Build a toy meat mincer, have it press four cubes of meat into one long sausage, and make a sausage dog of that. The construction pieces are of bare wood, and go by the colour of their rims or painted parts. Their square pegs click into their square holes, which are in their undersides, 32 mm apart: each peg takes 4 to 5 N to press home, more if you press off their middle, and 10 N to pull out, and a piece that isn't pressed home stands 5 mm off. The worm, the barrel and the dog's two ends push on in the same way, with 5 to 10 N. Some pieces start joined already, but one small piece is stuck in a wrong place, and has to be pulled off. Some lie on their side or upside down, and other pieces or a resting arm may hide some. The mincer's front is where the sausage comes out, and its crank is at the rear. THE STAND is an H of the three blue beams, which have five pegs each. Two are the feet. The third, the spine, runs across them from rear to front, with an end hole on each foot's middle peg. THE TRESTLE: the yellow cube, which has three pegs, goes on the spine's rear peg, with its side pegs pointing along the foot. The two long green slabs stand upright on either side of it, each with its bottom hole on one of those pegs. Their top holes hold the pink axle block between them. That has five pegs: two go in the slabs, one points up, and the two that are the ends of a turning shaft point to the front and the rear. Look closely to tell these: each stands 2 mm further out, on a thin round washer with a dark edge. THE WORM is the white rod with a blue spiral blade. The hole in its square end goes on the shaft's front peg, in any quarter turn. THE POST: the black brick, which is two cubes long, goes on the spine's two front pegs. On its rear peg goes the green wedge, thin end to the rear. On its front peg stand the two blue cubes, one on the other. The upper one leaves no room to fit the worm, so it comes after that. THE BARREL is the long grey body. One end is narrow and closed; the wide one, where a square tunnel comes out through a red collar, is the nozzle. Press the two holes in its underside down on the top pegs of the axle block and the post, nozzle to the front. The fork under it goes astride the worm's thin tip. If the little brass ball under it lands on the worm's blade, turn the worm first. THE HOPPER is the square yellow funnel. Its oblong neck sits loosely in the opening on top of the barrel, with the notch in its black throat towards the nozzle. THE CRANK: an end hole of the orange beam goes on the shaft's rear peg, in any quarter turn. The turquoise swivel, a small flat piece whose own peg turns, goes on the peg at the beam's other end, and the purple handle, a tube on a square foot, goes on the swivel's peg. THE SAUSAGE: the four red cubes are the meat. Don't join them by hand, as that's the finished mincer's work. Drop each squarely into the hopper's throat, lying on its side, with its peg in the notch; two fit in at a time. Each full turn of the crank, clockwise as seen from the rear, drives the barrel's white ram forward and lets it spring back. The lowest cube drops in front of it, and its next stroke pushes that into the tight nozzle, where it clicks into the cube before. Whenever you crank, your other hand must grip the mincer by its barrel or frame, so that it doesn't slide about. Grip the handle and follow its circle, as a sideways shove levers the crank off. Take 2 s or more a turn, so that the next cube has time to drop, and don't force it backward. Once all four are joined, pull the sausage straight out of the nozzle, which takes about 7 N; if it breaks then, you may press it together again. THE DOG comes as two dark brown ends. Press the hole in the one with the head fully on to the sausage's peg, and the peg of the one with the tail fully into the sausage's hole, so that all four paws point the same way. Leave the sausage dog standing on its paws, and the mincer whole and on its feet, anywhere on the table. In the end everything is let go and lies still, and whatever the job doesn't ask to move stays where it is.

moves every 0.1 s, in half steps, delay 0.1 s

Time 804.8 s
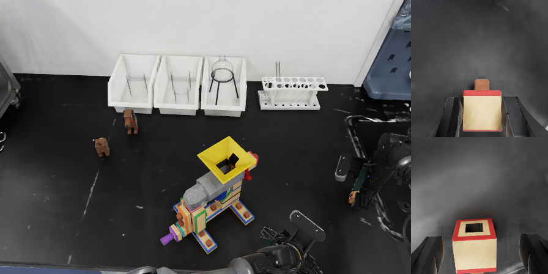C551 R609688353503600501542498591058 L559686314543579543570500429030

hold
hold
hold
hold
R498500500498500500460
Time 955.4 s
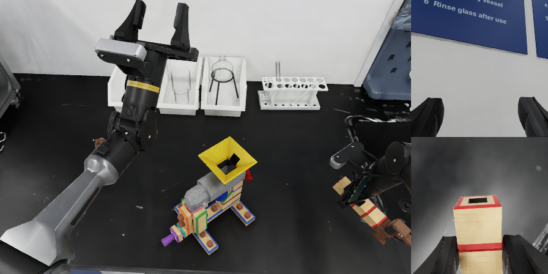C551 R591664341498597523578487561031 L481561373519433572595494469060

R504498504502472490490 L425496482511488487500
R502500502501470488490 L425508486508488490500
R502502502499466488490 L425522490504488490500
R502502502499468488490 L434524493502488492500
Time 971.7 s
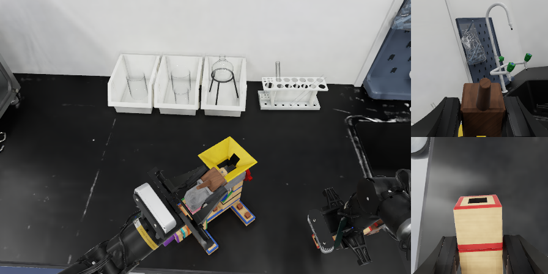C551 R575670317498600509473491596031 L509613316580480557560526425031

L556560493484514509490
L560570497482514511490
L568580495481514513490
L556562499482510509490
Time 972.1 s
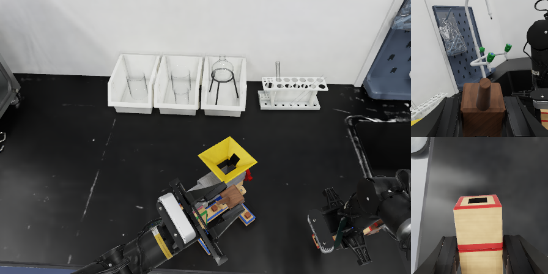C551 R575670317498600509473491596031 L517623312585489551552525418031

L554562501482510509490
L556570505482508511490
L562582503481510513490
L550568504484508511490
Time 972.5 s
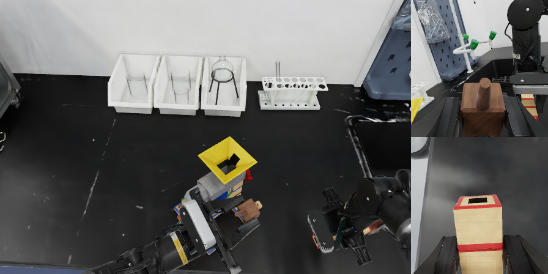C551 R575670317498600509473491596031 L525632311589497546545523414031

L548568506484506509490
L554572505484506509490
L560580503484508511490
L548562504486504509490
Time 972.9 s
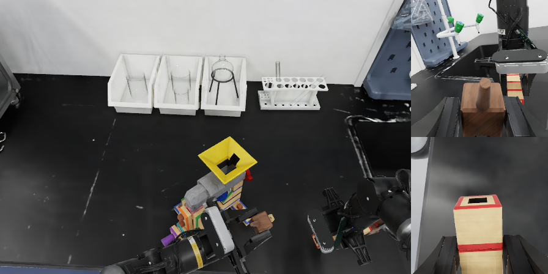C551 R575670317498600509473491596031 L532643310591507541539521410031

L548560504488504507490
L552564504488504507490
L558574505486504509490
L546558506488504505490
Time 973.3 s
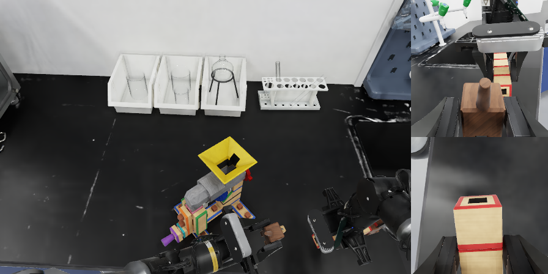C551 R575670317498600509473491596031 L540653309592514537534519408031

L546552506490502504490
L548550506492502502490
L548548504492504502490
L542542504492502502490
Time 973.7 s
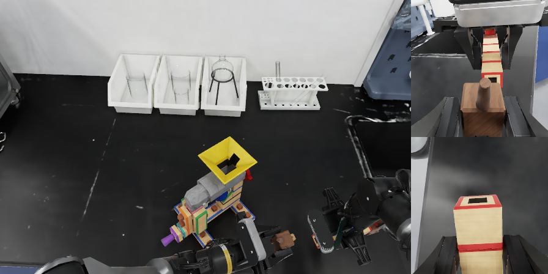C551 R575670317498600509473491596031 L547662309592519533530518406031

L530528505
L528520505
L526516507496500500490
L526512507
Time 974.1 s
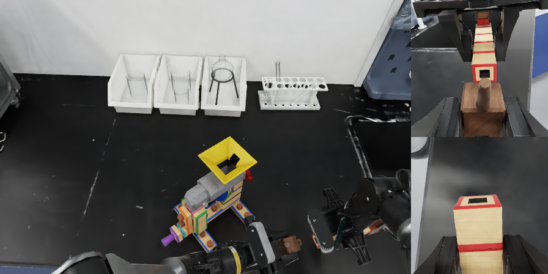C551 R575670317498600509473491596031 L551667309593521532528517406031

L522512507
L522512505
L520512505494498498490
L518506507
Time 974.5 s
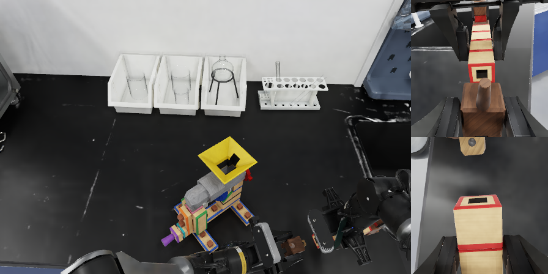C551 R575670317498600509473491596031 L553669309593521531527517405031

L518504507496498498490
L514500507496496498490
L510500506496496498490
L506500504496496498490
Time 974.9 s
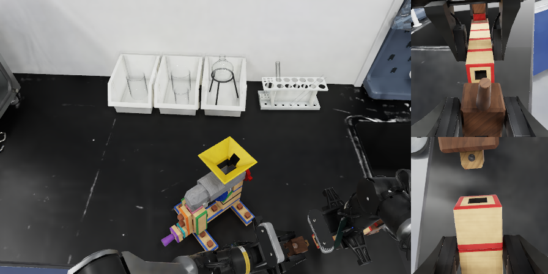C551 R575670317498600509473491596031 L555669309593522531527517405031

L506498506496496496490
L506498506
L506498506
L506498504
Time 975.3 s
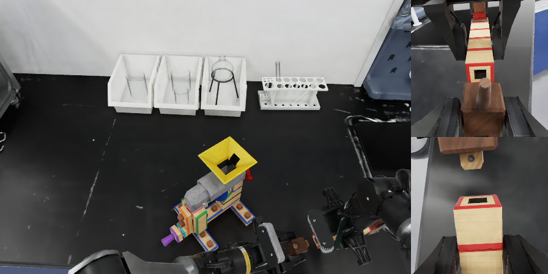C551 R575670317498600509473491596031 L555670310593522531527517405031

L506496504
L504496504
L504494504
L504496504
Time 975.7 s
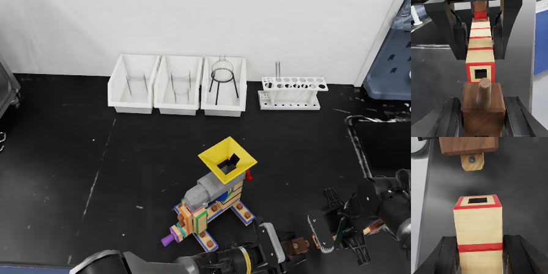C551 R575670317498600509473491596031 L555670310592522531528516405031

L504496504
L504496504
L508494504496500494490
L512492505496500492490
L514494505493502488490
L516496505493504486490
L516496503495504488490
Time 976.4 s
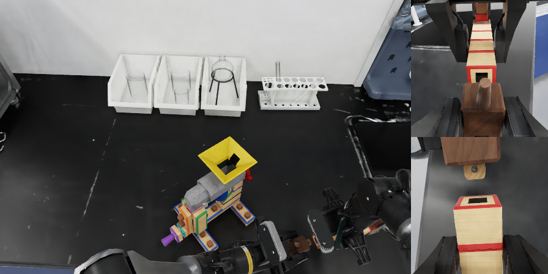C551 R575670317498600509473491596031 L557670310593519530528512405031

L512496503496504490490
L508494506498504490490
L506492506498502492490
L502492506500500494490
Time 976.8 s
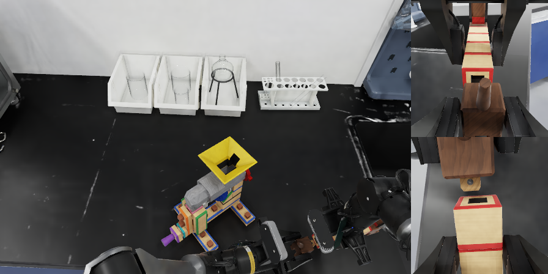C551 R575670317498600509473491596031 L559671310595517528527509404031

L502492504
L500490504
L500490504
L500492504
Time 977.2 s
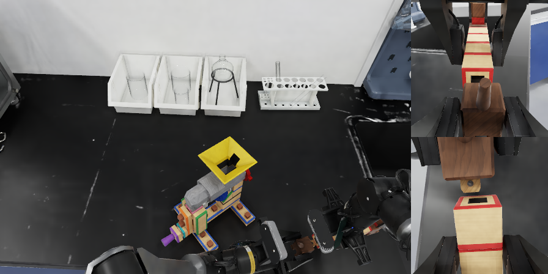C551 R575670317498600509473491596031 L559671310595516528527509404031

L500490504
L500490504
L500490504
L500492504
L500492504
L500492504
L500492504
L500492504
L502492506
L502492510
L506492510
L509496512
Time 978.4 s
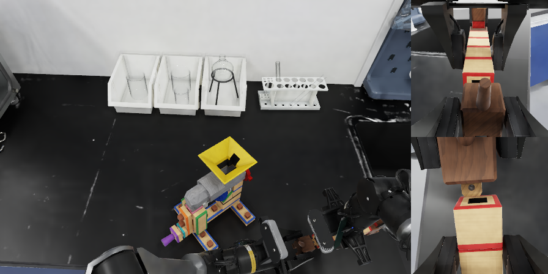C551 R575670317498600509473491596031 L560670311595515528527509404031

L508498508
L506500506
L504502504
L502502504
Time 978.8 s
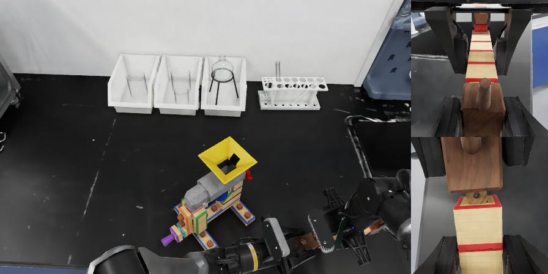C551 R575670317498600509473491596031 L561669311595514528527509404031

L502502504
L502502504
L502502504
L502502504
L500502504
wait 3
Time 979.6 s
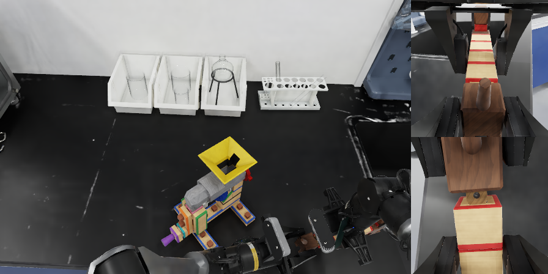C551 R576670317499600509473491596031 L561669312595514528527509404031

L500500502
L500500500500502502490
hold
L498502500
L500506500
L500508502
